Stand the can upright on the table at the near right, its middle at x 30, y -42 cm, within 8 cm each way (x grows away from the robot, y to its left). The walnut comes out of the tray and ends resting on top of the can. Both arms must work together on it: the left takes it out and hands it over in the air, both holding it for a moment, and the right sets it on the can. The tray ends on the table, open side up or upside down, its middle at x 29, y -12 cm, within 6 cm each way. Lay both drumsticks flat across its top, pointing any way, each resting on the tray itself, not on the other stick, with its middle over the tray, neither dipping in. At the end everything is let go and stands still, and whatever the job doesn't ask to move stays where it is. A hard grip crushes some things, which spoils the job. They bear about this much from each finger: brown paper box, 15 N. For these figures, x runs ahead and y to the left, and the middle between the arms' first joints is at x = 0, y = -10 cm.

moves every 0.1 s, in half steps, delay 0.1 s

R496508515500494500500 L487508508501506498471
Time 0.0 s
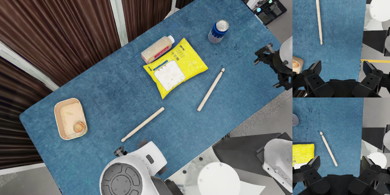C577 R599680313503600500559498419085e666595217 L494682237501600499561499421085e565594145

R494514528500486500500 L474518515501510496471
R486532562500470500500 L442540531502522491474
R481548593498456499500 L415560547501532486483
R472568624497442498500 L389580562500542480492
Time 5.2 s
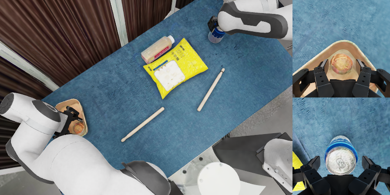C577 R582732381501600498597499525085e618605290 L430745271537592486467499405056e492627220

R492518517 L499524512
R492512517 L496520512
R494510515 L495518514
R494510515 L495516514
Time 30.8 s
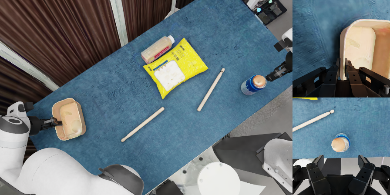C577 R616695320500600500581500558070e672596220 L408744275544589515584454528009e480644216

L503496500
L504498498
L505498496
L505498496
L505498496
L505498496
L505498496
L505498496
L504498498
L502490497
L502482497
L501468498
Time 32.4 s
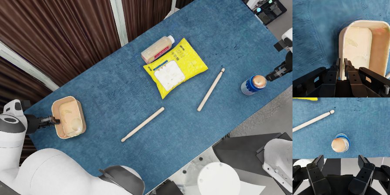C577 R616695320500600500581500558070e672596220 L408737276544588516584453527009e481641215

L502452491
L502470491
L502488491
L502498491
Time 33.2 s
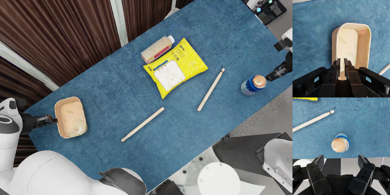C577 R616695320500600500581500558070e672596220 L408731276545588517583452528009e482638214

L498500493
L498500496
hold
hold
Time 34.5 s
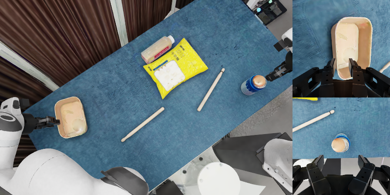C577 R616695320500600500581500558070e672596220 L410731274541591508590458513036e484634215

L542492477518588526500
L548492476518592526500
L550492473518594526500
L553492469519594524500
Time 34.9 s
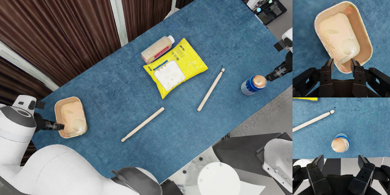C577 R616695320500600500581500558070e672596220 L414731271530595498591471470036e491625215

L556492469519594524500
L554492468519594524500
L554492468518594526500
L553490469518592526500
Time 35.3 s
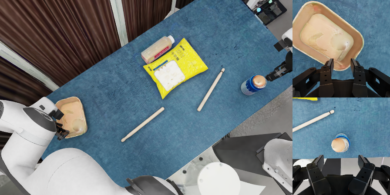C577 R616695320500600500581500558070e671596220 L420730267516599495569485429036e499613212

L552490471518590526500
L544490475514576521500
L536490479512560517500
L521492486509538512500
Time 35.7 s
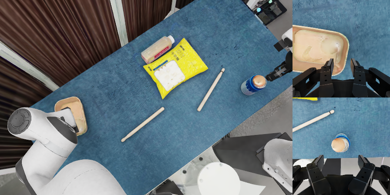C577 R616695320500600500581500558070e671596220 L427730264504600497537496407036e506605207

L508494493507522508500
L498496499504512505500
L492496504503506502500
L491498506503504502500
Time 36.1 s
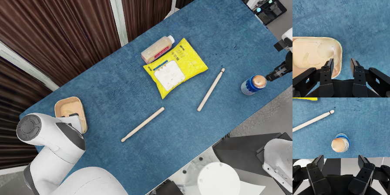C577 R616695320500600500581500558070e671596220 L429729262501600498530498405036e509602204

L490498507503504502500
L489500504
L492500501
L493500500
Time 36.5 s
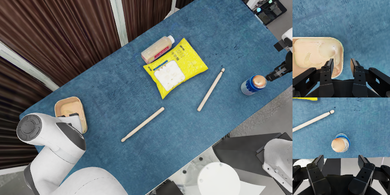C577 R616695320500600500581500558070e671596220 L428729263500600500529500404036e509602204

L494502501
hold
hold
hold
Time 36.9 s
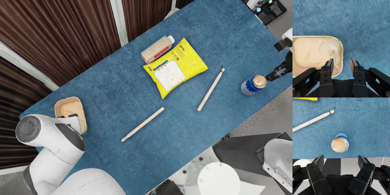C577 R616695320500600500581500558070e671596220 L428729263500600500528500404036e508602204

hold
hold
hold
hold
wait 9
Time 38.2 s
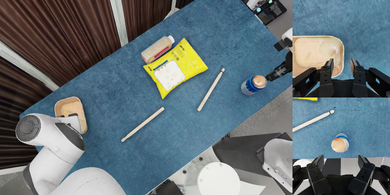C577 R616695320500600500581500558070e671596220 L427729263500600500528500404036e508603204

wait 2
L501518498
L500540497
L500564497
L498584496
L500580497
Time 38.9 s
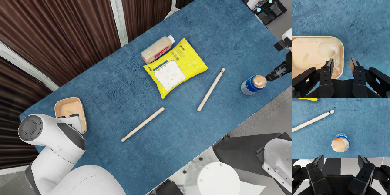C577 R616695320500600500581500558070e671596220 L427735263500600499528499404036e506605206

L501570498
L504544488503500500480
L508520479504500501480
L512502467504500501483
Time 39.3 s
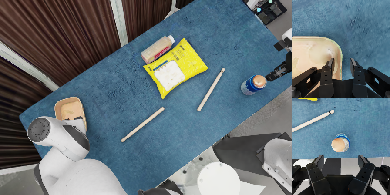C577 R616695320500600500581500558070e671596220 L427745261500600498529498404024e502609209

L519494457506500499492
L537492440504494498500
L553488429506488499500
L573484409506482499500
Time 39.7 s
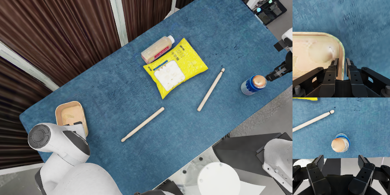C577 R616695320500600500581500558070e671596220 L428747255500600498531498405016e503607207

L587482393504476501500
L598480381506472499500
L605478376506472499500
L609478377506472499500
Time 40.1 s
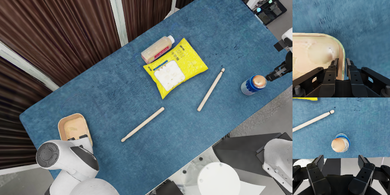C577 R616695320500600500581500558070e671596220 L437747240500600498540498408016e507602201

L612478379504474501500
L623478395506464502500
L634480408506454502500
L647480433506438502500
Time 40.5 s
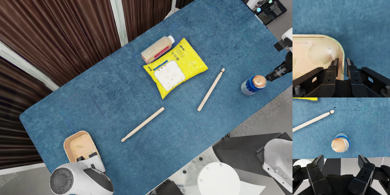C577 R616695320500600500581500558070e671596220 L450747224501600498554498416016e514596193

L657480453506426502500
L663482482503416502500
L664482500503410502500
L660484520505408504500
